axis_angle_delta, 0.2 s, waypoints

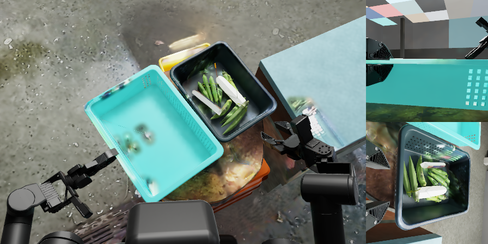R 445 -308 274, 59 45 -67, 61 -79 1, 56. L 354 214 253, 62 -79 -1, -1 1 -100, 8. Camera 58 -32 1334, 36 2 -93, 3 -100 -1

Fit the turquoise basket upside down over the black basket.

right position: -2.9 -3.5 -0.9; rotation: 0.46 -0.33 -0.82 2.6; gripper: 5.7
left position: 0.0 0.2 1.3; rotation: -0.41 -0.91 0.07 0.6; gripper: 0.0
